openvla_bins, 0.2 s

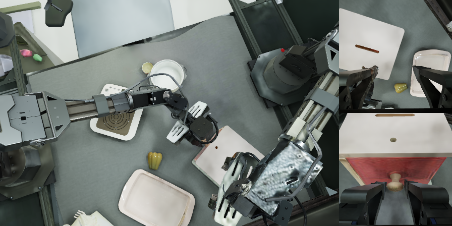R 107 87 693, 59 62 52, -66 74 -14, 25. L 129 175 547, -1 22 98, -42 89 -20, 60. Camera 756, -1 -21 -98

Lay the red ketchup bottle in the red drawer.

128 128 128 128 128 128 0 128 128 128 128 128 128 242
